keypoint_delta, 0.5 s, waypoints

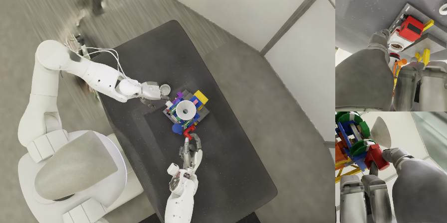R 89 1029 51, -33 -35 87, -52 -70 -48, 15, tips -45 -86 192, -43 -108 192, -23 -77 97, -4 -81 91, 15 -88 82. L -45 1181 234, 24 95 -18, 88 -14 45, 63, tips -52 62 200, -50 137 199, -21 75 100, -1 76 94, 18 83 84. Camera 1322, 0 99 16, 100 0 0

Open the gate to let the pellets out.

R499508499495495496503505503t500501500 L511524513506497495507491474t500500500i500500500r500500500
